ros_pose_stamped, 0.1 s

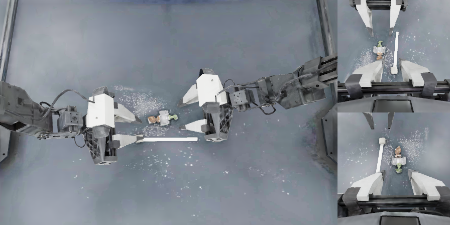R 55 -47 35, -6 79 -61, 100 8 1, 50. L 11 75 67, 7 -79 -60, -100 -9 0, 32. Camera -169 -9 788, 29 1 -96, 0 -100 -1
right_pose: {position: {x: 0.0549, y: -0.0466, z: 0.0351}, orientation: {x: -0.605, y: -0.662, z: -0.303, w: 0.323}}
right_gripper: {position: 0.0498}
left_pose: {position: {x: 0.0112, y: 0.0752, z: 0.0673}, orientation: {x: 0.662, y: -0.603, z: 0.329, w: 0.301}}
left_gripper: {position: 0.0318}

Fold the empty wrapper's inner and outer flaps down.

right_pose: {position: {x: 0.0572, y: -0.0399, z: 0.0341}, orientation: {x: -0.602, y: -0.661, z: -0.302, w: 0.330}}
right_gripper: {position: 0.0541}
left_pose: {position: {x: 0.0259, y: 0.0824, z: 0.0631}, orientation: {x: 0.666, y: -0.604, z: 0.326, w: 0.293}}
left_gripper: {position: 0.0326}
